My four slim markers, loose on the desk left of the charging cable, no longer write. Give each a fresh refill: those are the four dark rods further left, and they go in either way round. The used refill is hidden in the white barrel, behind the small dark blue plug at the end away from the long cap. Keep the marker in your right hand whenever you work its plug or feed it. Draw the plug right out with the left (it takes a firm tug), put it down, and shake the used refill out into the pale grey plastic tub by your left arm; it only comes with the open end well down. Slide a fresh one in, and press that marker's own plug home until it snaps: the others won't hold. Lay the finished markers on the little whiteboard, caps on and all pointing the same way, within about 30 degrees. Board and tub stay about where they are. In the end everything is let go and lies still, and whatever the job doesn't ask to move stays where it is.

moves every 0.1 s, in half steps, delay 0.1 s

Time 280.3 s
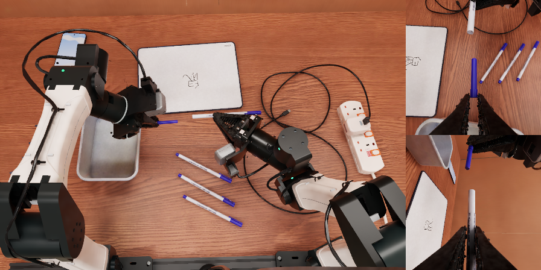C569 R507683329419505558499400508008 L476684325564577504509498400007

L504496500
L503498499
hold
hold
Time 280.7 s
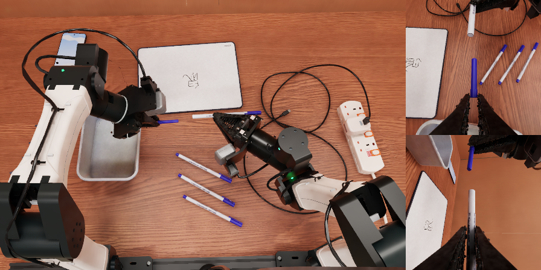C569 R507683329419505558499400508008 L476683325565576504509498400007

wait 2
L504508509
L508516518
L519534539498502499500
L526554555497502498500
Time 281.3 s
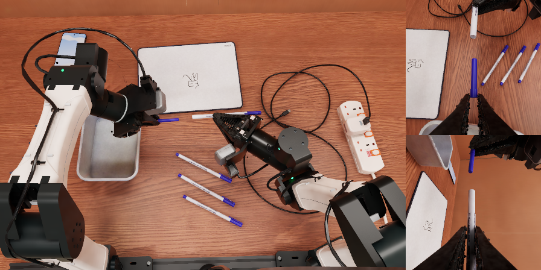C569 R507683329418505558499400507008 L476683327565576506509501400007

L528564551490502497500
L533570545489502496500
L536566554493502496500
L540568558493502496500
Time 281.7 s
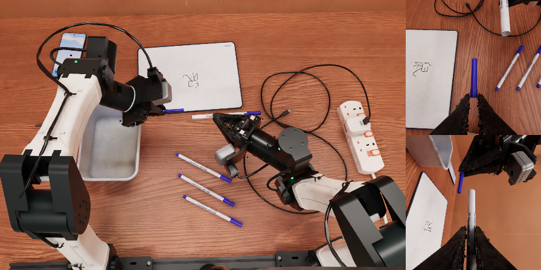C569 R507683329418505557499400507008 L479690336566574507508502400007

L541574557490502497500
L541576557490502497500
L539576556490502497500
L539578556490504497500
